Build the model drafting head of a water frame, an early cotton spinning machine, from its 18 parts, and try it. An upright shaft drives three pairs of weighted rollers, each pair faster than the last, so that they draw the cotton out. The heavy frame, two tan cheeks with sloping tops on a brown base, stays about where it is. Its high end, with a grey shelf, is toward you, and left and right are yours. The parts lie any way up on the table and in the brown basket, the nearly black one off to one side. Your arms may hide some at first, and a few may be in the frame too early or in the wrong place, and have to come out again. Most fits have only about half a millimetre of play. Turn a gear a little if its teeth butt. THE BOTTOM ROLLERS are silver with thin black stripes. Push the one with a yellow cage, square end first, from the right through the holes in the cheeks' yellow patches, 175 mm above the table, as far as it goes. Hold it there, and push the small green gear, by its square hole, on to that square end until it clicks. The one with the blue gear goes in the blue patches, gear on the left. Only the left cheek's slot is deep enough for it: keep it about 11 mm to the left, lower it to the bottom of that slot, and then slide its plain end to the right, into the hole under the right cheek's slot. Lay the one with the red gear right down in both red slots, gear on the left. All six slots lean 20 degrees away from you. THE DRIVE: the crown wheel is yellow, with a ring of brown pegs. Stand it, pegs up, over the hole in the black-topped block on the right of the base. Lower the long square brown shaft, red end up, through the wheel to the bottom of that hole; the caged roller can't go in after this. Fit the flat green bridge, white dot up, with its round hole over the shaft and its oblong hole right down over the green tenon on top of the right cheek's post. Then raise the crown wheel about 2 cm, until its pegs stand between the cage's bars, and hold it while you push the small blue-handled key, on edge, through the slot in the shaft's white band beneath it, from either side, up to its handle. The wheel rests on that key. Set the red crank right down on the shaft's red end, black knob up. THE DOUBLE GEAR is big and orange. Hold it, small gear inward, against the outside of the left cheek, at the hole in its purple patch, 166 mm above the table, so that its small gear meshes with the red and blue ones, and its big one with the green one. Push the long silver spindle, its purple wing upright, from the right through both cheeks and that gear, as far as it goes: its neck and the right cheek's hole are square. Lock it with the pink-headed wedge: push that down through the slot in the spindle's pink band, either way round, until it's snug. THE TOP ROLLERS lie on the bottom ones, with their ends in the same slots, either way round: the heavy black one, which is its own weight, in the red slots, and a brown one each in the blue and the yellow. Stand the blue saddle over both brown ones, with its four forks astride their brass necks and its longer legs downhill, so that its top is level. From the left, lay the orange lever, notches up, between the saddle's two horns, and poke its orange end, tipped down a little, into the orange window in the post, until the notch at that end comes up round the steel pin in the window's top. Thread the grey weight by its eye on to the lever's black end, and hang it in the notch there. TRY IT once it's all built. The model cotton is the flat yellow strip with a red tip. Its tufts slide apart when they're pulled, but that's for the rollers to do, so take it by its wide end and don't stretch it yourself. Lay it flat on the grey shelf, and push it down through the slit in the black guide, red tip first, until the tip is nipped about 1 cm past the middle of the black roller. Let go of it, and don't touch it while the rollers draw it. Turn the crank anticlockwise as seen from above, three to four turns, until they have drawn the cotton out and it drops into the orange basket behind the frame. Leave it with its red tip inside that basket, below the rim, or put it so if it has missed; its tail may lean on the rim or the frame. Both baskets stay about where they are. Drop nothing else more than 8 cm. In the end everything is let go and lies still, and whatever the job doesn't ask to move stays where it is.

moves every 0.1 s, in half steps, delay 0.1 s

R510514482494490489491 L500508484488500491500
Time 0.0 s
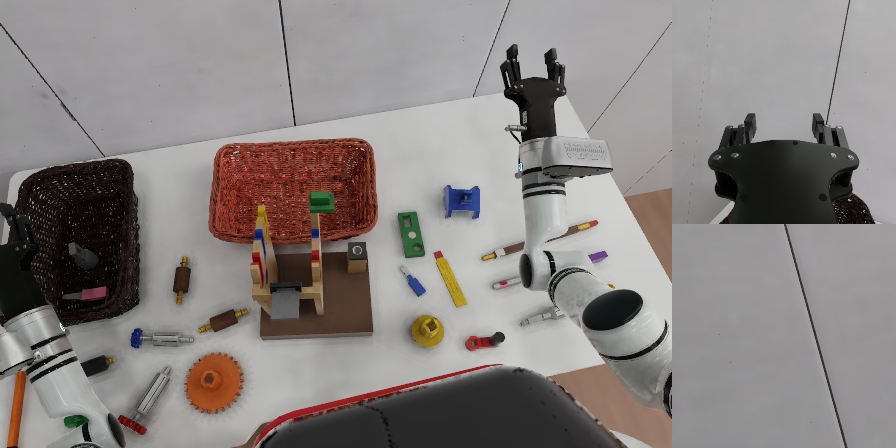C563 R574627390498469595598518508059e572614274 L379637323451469582587484546059e441619231

R518526465489480477491 L499516467473500484500
R529544451482482469494 L502522445462496477500e575538308
R525550452482480469500 L509520439465496466500e553514315
R531544452484480470500 L527524441462498459500e535496340
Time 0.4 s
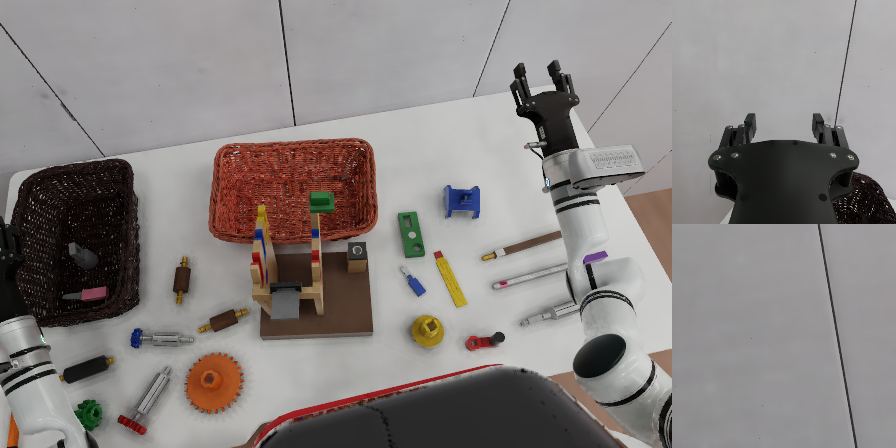C563 R577632382479479596597504522051e574619265 L376638318450486585586488549059e448623213

R535538454484478470500 L522532437459498462500e513482368
R537534455485480468500 L504530433461498471500
R535536454487478468500 L491526437464498480500
R533534454486478470500 L491520447465498482500
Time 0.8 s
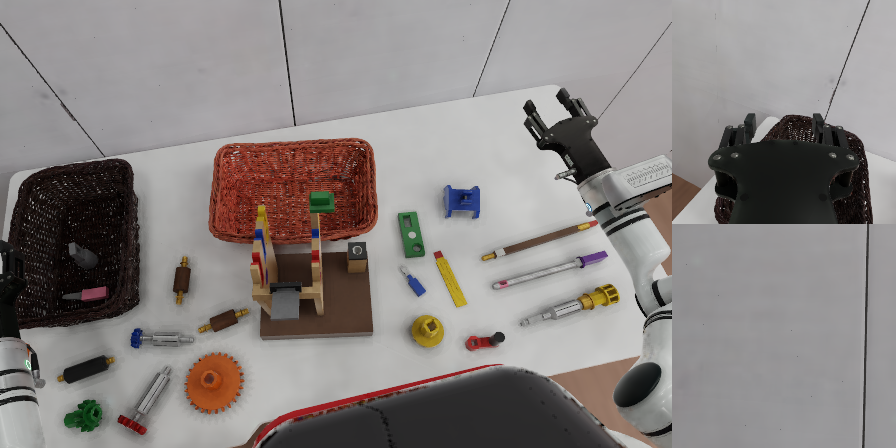C563 R582640373461496592591487539051e585620260 L380644308450520584583482553059e447620192

R535534454484478472500 L494518452465498482500
R535532454486478470500 L496518452465500482500
R535534454486478470500 L498518452465502482500e410446470
R533534454484478470500 L498516454467502482500
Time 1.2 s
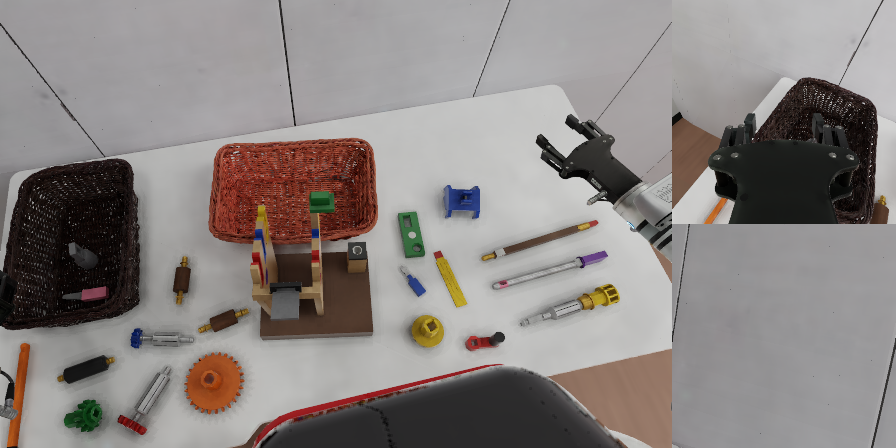C563 R587647364447514584580476555051e597616259 L379648298454546576579483558059e433612185

R533532454484476470500 L497514456467502484500
R532532456486476470500 L499514459467500482500
R534530456486478472500 L497512458467500482500
R532530456486478472500 L499512459467502482500
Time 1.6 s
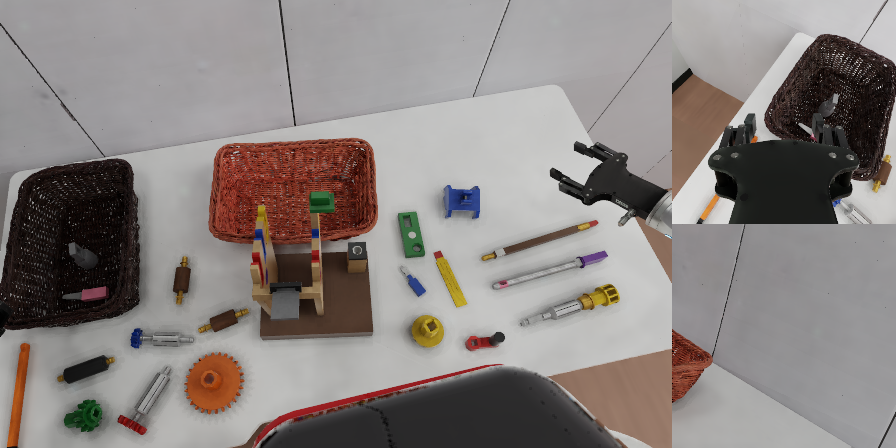C563 R592654355439534572564468570051e607609260 L380652289463569562577486562059e418600184

R532532456486476470500 L497512458467502482500
R530530455484476472500 L495512458467502482500
R530528457484478472500 L495510458467502482500
R530528457486476470500 L497510458467500482500
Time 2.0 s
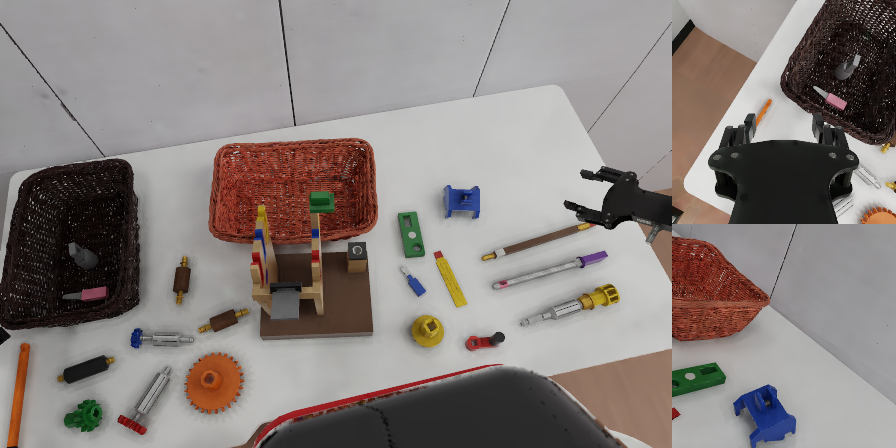C563 R598661345437554556544466583051e614602263 L380656280474586544576490564059e406589190

R530530457486476472500 L496512460467500482500
R532528458486478472500 L497506479482500490500
R530528457486478472500 L499498496495500497500
R528530457486476472500
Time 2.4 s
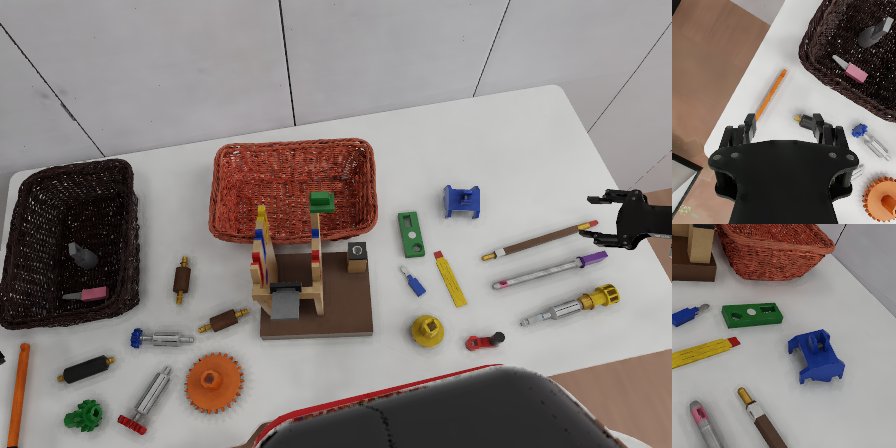C563 R604668336441571539523468592051e617596266 L380657275481593532575493566059e401583196

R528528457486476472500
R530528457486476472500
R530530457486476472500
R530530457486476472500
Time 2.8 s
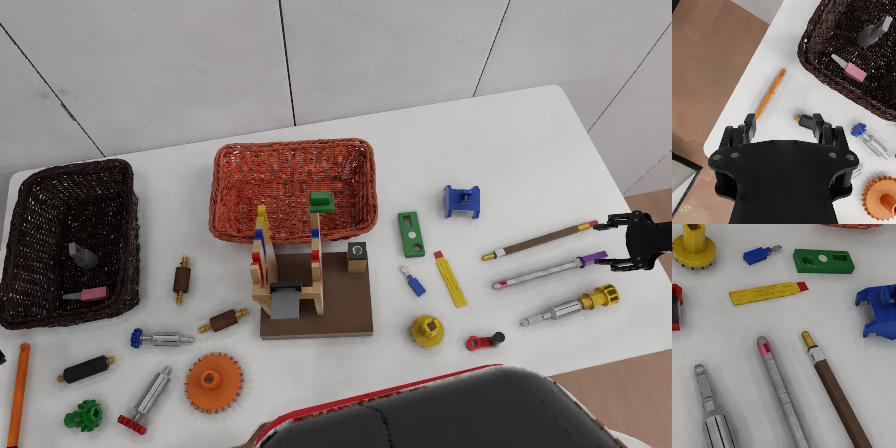C563 R610674327452585522501476597051e618594268 L380657275481593532575493565059e401583196

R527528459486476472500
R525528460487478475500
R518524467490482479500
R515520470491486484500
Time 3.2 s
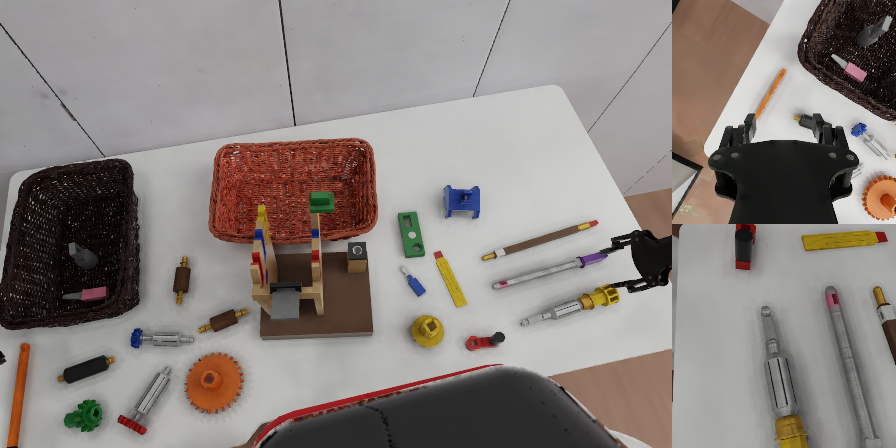C563 R615679319466594508483486598051e617595268 L380657275481593532575493565059e401583196

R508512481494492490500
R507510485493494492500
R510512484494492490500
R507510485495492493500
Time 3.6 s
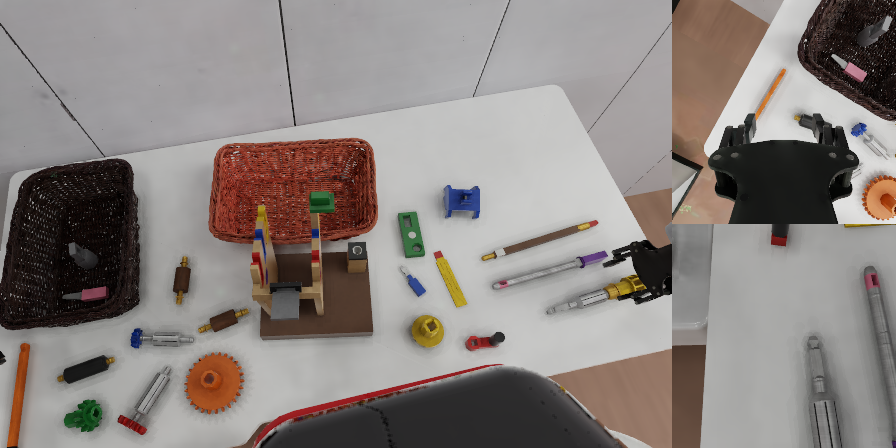C563 R617682316472596501476492597051e617596267 L380657275481593532575493565059e401583196

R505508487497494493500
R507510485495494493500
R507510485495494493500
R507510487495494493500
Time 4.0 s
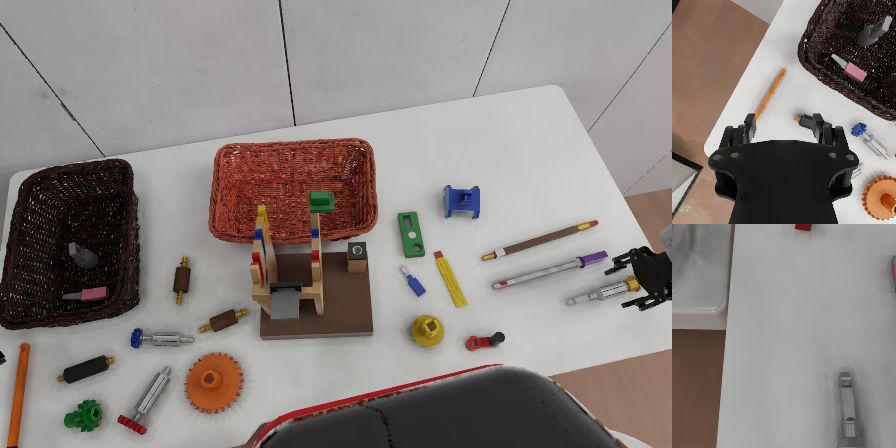C563 R618684313477597498472495596051e616597267 L380657275481593532575493565059e401583196

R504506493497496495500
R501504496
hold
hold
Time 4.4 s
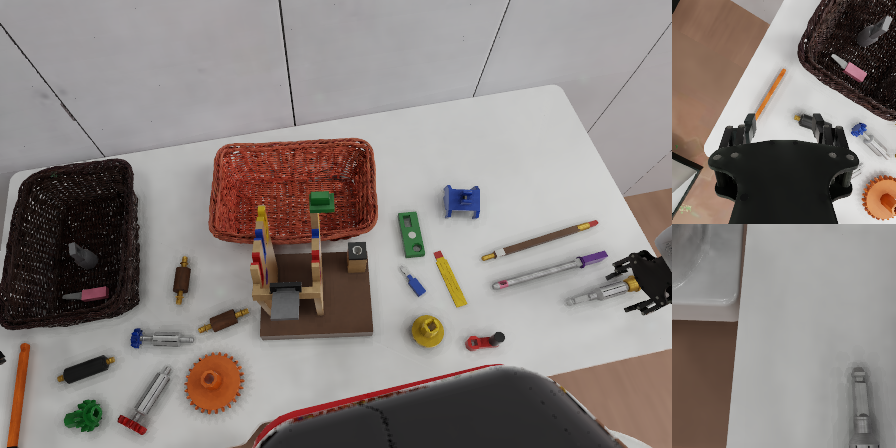C563 R619684312479598496471497596051e616597267 L380657275481593532575493565059e401583196

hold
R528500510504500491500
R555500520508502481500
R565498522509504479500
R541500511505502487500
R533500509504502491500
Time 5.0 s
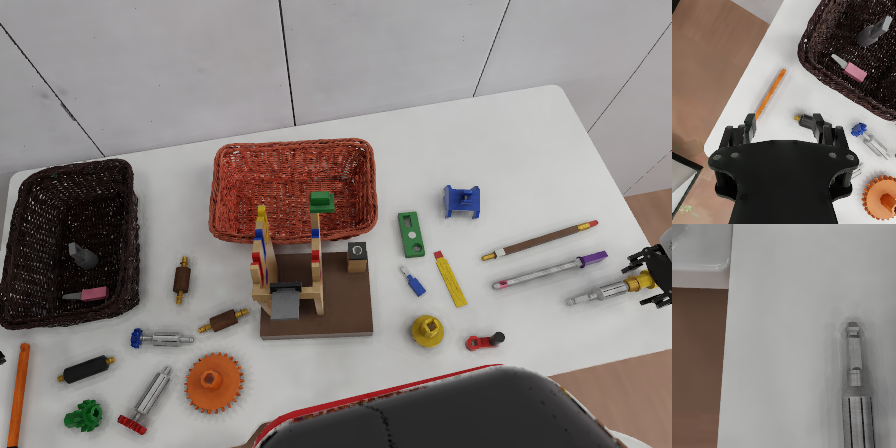C563 R628684316490599501472496596051e617597266 L380657275481593532575493565059e401583196

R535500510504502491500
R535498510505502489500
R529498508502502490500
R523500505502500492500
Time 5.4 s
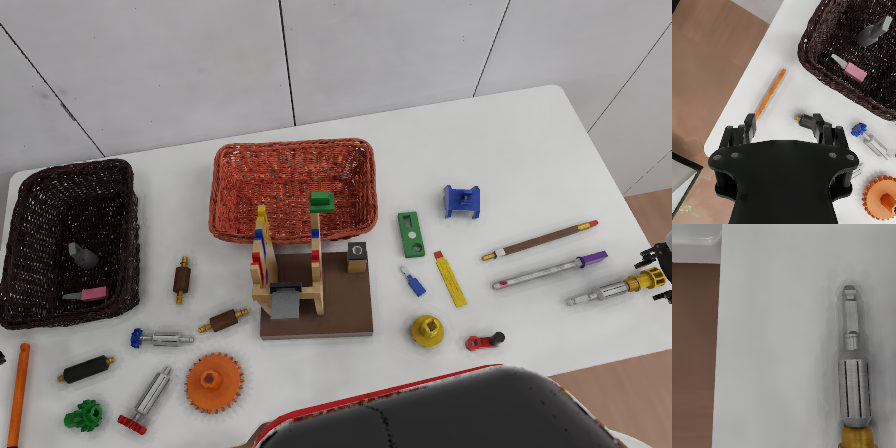C563 R634684318496600504472495596051e617596266 L380657275481593532575493565059e401583196

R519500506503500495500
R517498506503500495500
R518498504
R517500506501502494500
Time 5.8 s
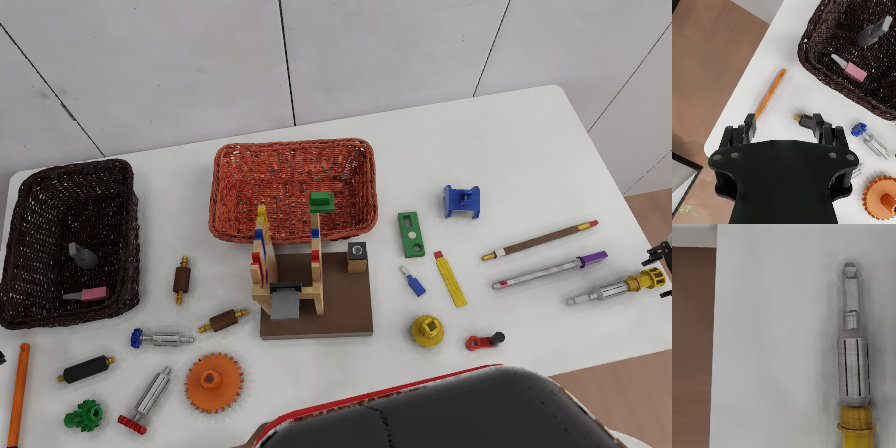C563 R637684319499600505472495596051e618596265 L380657275481593532575493565059e401583196

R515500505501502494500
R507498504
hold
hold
